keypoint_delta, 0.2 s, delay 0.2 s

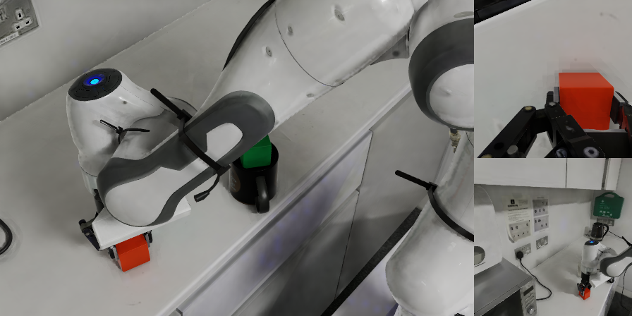R -175 804 575, 0 100 -2, -88 -1 -48, 50. Camera 839, 0 72 70, 100 0 0

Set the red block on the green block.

R502496503467498484538500523
